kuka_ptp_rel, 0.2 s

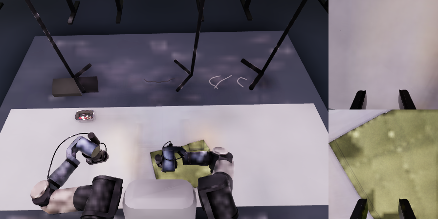R joints -61 -32 68 -116 -35 93 13, 242 -26 96, 17 4 -99, -21 -97 -8, 37. L joints -8 71 -1 -117 64 85 48, 254 376 139, 0 0 -100, 21 -98 0, 39. Camera -122 -25 1336, 53 1 -85, -1 -100 -1

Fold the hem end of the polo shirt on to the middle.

R: PTP_REL {A1 -4.70, A2 7.29, A3 2.85, A4 7.25, A5 -5.91, A6 -0.09, A7 -9.80}
R: GRIP(38.4)
L: GRIP(39.1)
